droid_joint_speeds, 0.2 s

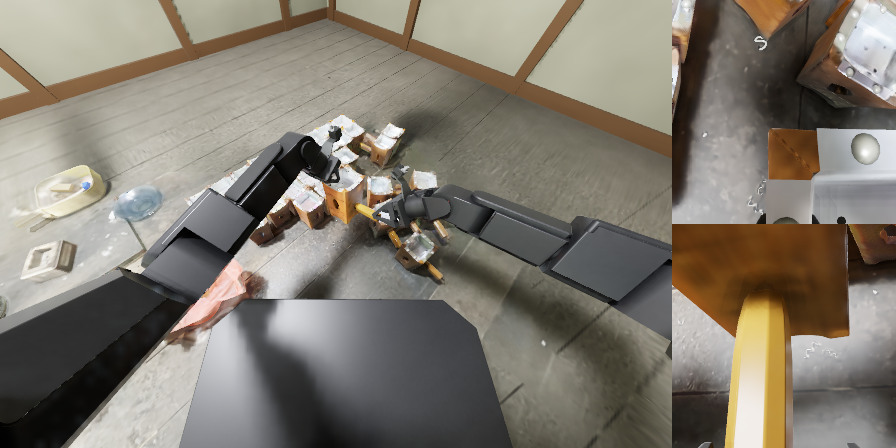R joints -36 43 65 -96 -71 1 38, 525 -103 301, 28 65 -71, 68 -66 -33, 44. L joints 38 -12 -38 73 47 -7 -71, 633 24 318, 23 -49 -84, -63 -74 25, 11. Torso joints 328. Base. Camera 216 25 769, 50 -1 -87, 0 -100 1

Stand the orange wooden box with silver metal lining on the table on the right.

[0.00, 0.00, 0.00, 0.00, 0.00, 0.00, 0.00, 0.54, 0.00, 0.01, 0.00, 0.02, -0.01, 0.02, 0.00, 1.00, 0.000, 0.000, 0.000, 0.00]
